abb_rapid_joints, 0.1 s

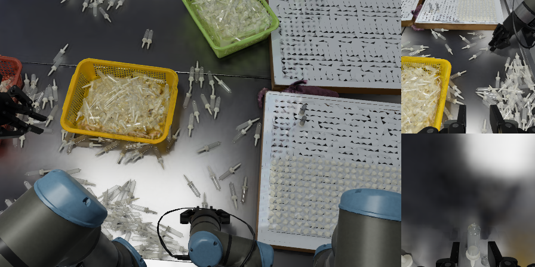R joints -8 -98 -147 -18 58 256, 319 11 25, 52 5 -86, -8 100 1, 33. L joints -38 -95 -90 -123 63 150, 420 422 319, 0 -72 -69, -100 0 1, 29. Camera -24 -5 1273, 43 3 -90, 8 -100 0
T_ROB_R: MoveAbsJ [-8.2,-97.9,-147.1,-17.9,58.2,255.7], vmax, fine, tool0;
T_ROB_R: g_MoveTo 33.1;
T_ROB_L: MoveAbsJ [-38.5,-94.5,-89.6,-123.3,63.3,150.1], vmax, fine, tool0;
T_ROB_L: g_MoveTo 29.3;

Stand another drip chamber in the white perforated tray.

T_ROB_R: MoveAbsJ [-8.2,-100.0,-147.3,-15.9,58.1,255.7], vmax, fine, tool0;
T_ROB_R: g_MoveTo 0.0;
T_ROB_L: g_MoveTo 30.0;
